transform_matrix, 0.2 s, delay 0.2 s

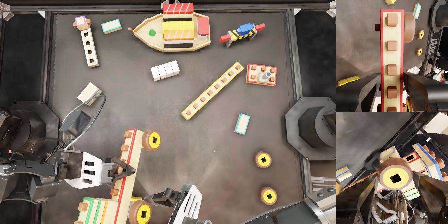R -185 69 238, -1 77 -63, -73 43 54, 51. L -97 117 215, -3 -66 -75, 1 -75 66, 31. Camera -29 15 697, 13 0 -99, -1 -100 0
right matrix: -0.686 -0.727 -0.011 -0.185 -0.465 0.428 0.775 0.069 -0.559 0.537 -0.632 0.238; gripper: 0.051
left matrix: 1.000 0.007 -0.027 -0.097 -0.013 -0.747 -0.665 0.117 -0.025 0.665 -0.747 0.215; gripper: 0.031

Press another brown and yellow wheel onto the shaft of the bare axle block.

right matrix: -0.685 -0.729 -0.011 -0.186 -0.471 0.431 0.770 0.066 -0.556 0.532 -0.638 0.233; gripper: 0.010
left matrix: 1.000 0.007 -0.027 -0.097 -0.013 -0.748 -0.664 0.117 -0.024 0.664 -0.748 0.215; gripper: 0.000
